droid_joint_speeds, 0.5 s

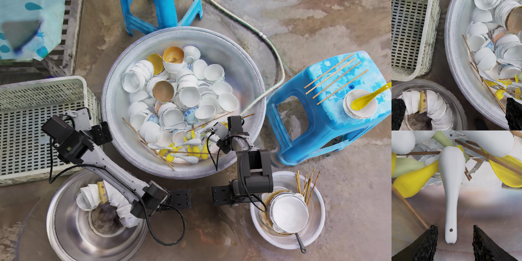R joints -1 90 30 -18 -11 -41, 244 -130 230, 21 17 -96, 65 -76 0, 36. L joints 48 86 101 -82 15 31, 243 359 550, 44 10 -89, 23 -97 1, 94. Camera -21 24 1418, 27 -2 -96, -9 -100 0

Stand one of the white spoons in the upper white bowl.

[0.05, 0.26, -0.04, 0.28, 0.04, 0.05, 0.61, 0.00, 0.00, 0.00, 0.00, 0.00, 0.00, 0.00]
